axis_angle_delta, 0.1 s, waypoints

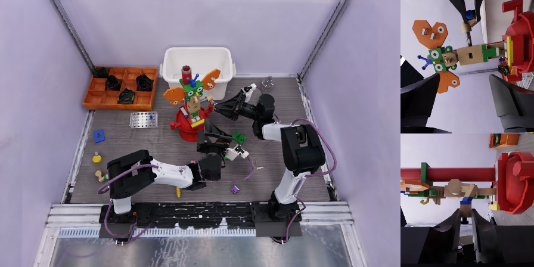R 383 -75 213, 43 90 1, 1 1 -100, 18. L 272 -18 235, 100 -6 2, 3 22 -97, 86. Camera -171 7 968, 49 -1 -87, -1 -100 0

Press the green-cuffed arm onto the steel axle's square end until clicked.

right position: -0.5 1.2 0.0; rotation: -0.34 0.08 0.94 0.7; gripper: 0.0
left position: 0.0 0.0 0.0; rotation: -0.11 -0.02 0.99 0.1; gripper: 8.6
